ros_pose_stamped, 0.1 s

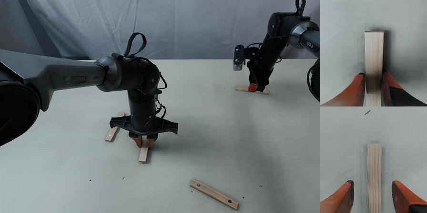R 541 -301 42, 20 0 -98, 95 -26 19, 39. L 323 41 19, -2 1 -100, -11 -99 -1, 16. Camera -12 -2 497, 70 1 -71, 0 -100 -1
right_pose: {position: {x: 0.5415, y: -0.3006, z: 0.0417}, orientation: {x: 0.790, y: 0.605, z: 0.081, w: 0.061}}
right_gripper: {position: 0.0387}
left_pose: {position: {x: 0.3234, y: 0.0409, z: 0.0187}, orientation: {x: -0.998, y: 0.057, z: 0.012, w: 0.004}}
left_gripper: {position: 0.0163}

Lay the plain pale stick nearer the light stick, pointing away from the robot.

right_pose: {position: {x: 0.5387, y: -0.3008, z: 0.0320}, orientation: {x: 0.780, y: 0.620, z: 0.063, w: 0.055}}
right_gripper: {position: 0.0376}
left_pose: {position: {x: 0.3264, y: 0.0399, z: 0.0157}, orientation: {x: -0.998, y: 0.062, z: 0.007, w: 0.004}}
left_gripper: {position: 0.0000}
